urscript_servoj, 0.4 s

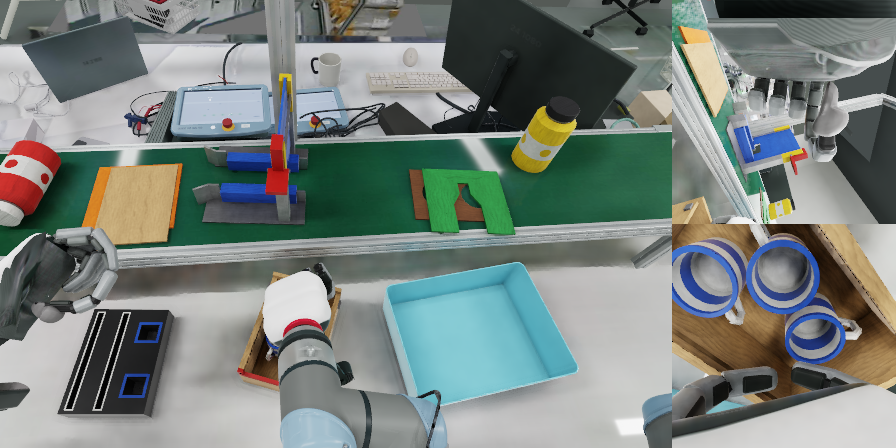R joints 14 -50 99 -73 -318 -283, 463 22 95, 11 -18 -98, 86 51 0, 10, tips -25 107 201, -23 133 206, -33 93 138, -54 91 136, -77 93 132. L joints -22 -83 -103 -215 308 -136, 434 274 339, 3 -100 0, 96 3 26, 0, tips 4 120 188, 7 136 190, 21 107 130, 41 110 127, 63 116 119. Camera 182 11 825, 56 -6 -83, -4 -100 5
servoj([0.2523, -0.8781, 1.7220, -1.2818, -5.5545, -4.9416]) # right
rq_move(231) # right
set_thumb([-0.025, 0.107, 0.201]) # right
set_index([-0.023, 0.133, 0.206]) # right
set_middle([-0.033, 0.093, 0.138]) # right
set_ring([-0.054, 0.091, 0.136]) # right
set_little([-0.077, 0.093, 0.132]) # right
servoj([-0.3852, -1.4442, -1.8035, -3.7574, 5.3805, -2.3794]) # left
rq_move(255) # left
set_thumb([0.004, 0.120, 0.188]) # left
set_index([0.007, 0.136, 0.190]) # left
set_middle([0.021, 0.107, 0.130]) # left
set_ring([0.041, 0.110, 0.127]) # left
set_little([0.063, 0.116, 0.119]) # left

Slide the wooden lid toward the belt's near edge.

servoj([0.2558, -0.8738, 1.7290, -1.2894, -5.5546, -4.9412]) # right
rq_move(217) # right
set_index([0.007, 0.135, 0.190]) # left
